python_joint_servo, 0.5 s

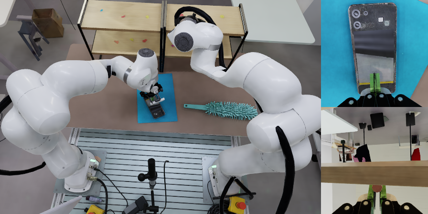R joints 12 -8 16 -117 -71 144 -91, 636 -160 364, 86 -17 -48, 19 98 0, 10. L joints -47 4 3 -129 -9 130 113, 353 26 49, -12 -6 -99, -48 88 0, 0. Camera -170 -28 1041, 43 0 -90, 4 -100 2
right.servo_j([0.214, -0.131, 0.279, -2.040, -1.238, 2.521, -1.589])
right.gripper.move(0.010)
left.servo_j([-0.819, 0.068, 0.050, -2.251, -0.157, 2.273, 1.979])
left.gripper.move(0.000)

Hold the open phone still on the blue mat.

right.servo_j([0.211, -0.127, 0.279, -2.039, -1.248, 2.524, -1.578])
right.gripper.move(0.000)
left.servo_j([-0.822, 0.071, 0.052, -2.247, -0.163, 2.269, 1.982])
